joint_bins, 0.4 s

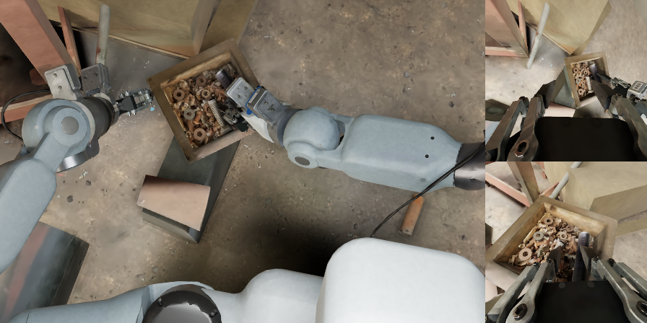R joints 2 84 -75 82 77 -24 23, 458 263 246, 38 59 -71, 89 -45 10, 39. L joints 139 -18 -91 -118 -132 35 -34, 379 413 372, 48 -17 -86, 37 -85 37, 68. Camera -2 139 1686, 23 4 -97, 19 -98 0

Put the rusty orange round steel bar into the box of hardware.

132 118 131 146 132 123 135 101 128 128 128 128 128 128 128 173
